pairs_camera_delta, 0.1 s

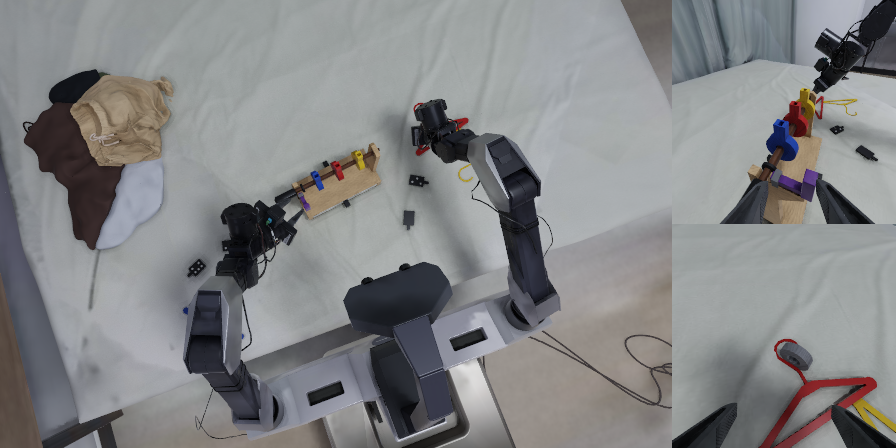R 254 -263 1246, 1 -39 92, 99 -12 -6, 68. L -103 -39 1081, 51 -53 67, 78 62 -10, 35. Camera 1302, 0 -15 -99

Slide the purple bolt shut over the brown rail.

R: position x=-10 y=-12 z=+19 rotation rx=+7.5 ry=+3.0 rz=+15.7 grip=-1 | L: position x=+19 y=+13 z=+14 rotation rx=+0.8 ry=-0.4 rz=-6.1 grip=+1
